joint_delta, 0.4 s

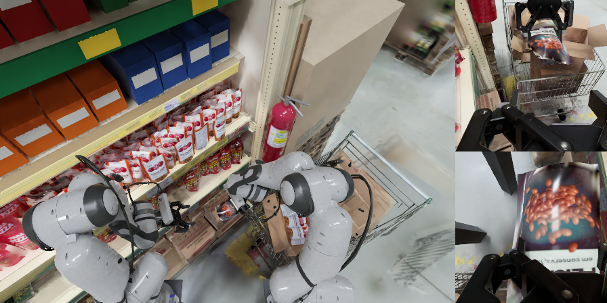R joints -9 32 28 -135 24 155 51, 418 -50 -125, -21 36 -91, 85 52 1, 78. L joints 51 18 -40 -160 -94 132 -6, 353 148 -53, 31 -81 -50, -93 -36 0, 88. Camera -93 -9 1133, 57 -1 -82, -1 -100 1

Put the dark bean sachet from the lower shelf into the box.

R463492461501425428391460 L499504501502495500503501
